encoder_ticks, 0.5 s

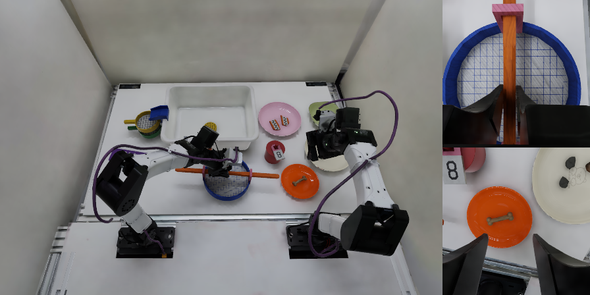R joints -8 67 59 -54 -12 -19, 253 -315 164, 48 14 -87, 24 -97 -2, 55. L joints -40 93 53 -18 38 42, 221 7 81, -6 -75 -66, -100 8 0, 14. Camera -201 36 959, 52 0 -85, -1 -100 0
1956,2814,2716,1432,1910,1834,55,1594,3101,2652,1846,2475,2531,14

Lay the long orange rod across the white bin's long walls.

1956,2814,2716,1432,1910,1834,56,1515,2992,2726,1782,2375,2321,0
